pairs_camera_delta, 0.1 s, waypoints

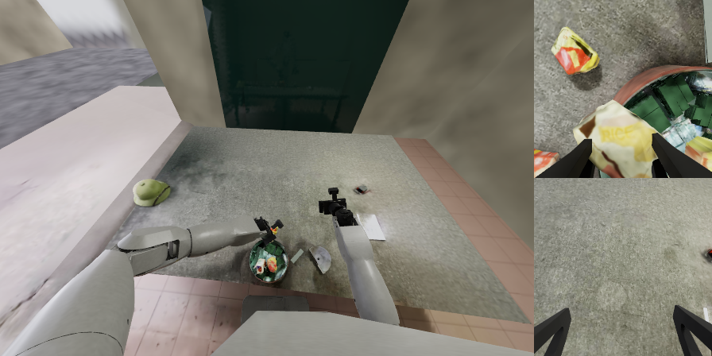R 346 133 838, 8 -20 98, 99 -11 -11, 89. L 15 350 881, 24 56 79, 51 62 -59, 42. Base. Camera 1028, 0 -63 -77

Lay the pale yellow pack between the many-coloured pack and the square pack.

R: position x=+0 y=+0 z=+0 | L: position x=-20 y=-9 z=+20 rotation rx=-1.9 ry=-2.3 rz=+2.7 grip=-42 | base forward=+0 left=+0 turn_left=+0.0
